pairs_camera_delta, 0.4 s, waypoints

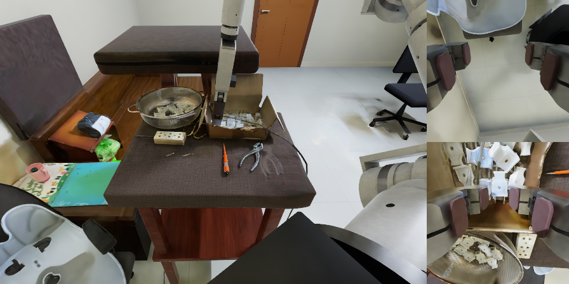R 12 -89 758, -11 71 69, -10 69 -72, 46. L -618 345 365, 4 79 61, 99 4 -11, 102. Base. Head -35 40. Camera 475, 0 -76 -65

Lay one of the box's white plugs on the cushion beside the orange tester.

R: position x=+1 y=+12 z=+13 rotation rx=-0.1 ry=+0.4 rz=-0.1 grip=+2 | L: position x=+0 y=+0 z=+0 | base forward=+0 left=+0 turn_left=+0.0
